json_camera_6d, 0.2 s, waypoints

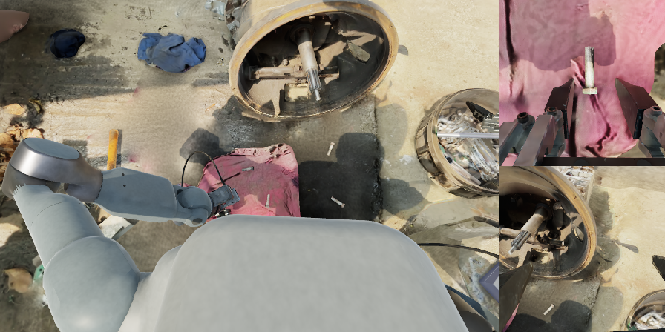R 502 -151 703, -28 -63 73, 94 -34 7, 101. L -78 135 1151, 23 10 97, 46 87 -20, 37. Camera 1187, 0 -22 -97
{"right": {"position": [0.502, -0.151, 0.703], "rotation": [-0.205, -0.701, -0.683, 0.939, -0.338, 0.066], "gripper": 0.101}, "left": {"position": [-0.078, 0.135, 1.151], "rotation": [0.859, -0.489, -0.153, 0.457, 0.867, -0.201], "gripper": 0.037}}

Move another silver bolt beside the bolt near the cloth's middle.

{"right": {"position": [0.502, -0.151, 0.703], "rotation": [-0.205, -0.701, -0.683, 0.939, -0.338, 0.066], "gripper": 0.101}, "left": {"position": [-0.076, 0.134, 1.164], "rotation": [0.860, -0.486, -0.156, 0.456, 0.869, -0.194], "gripper": 0.038}}
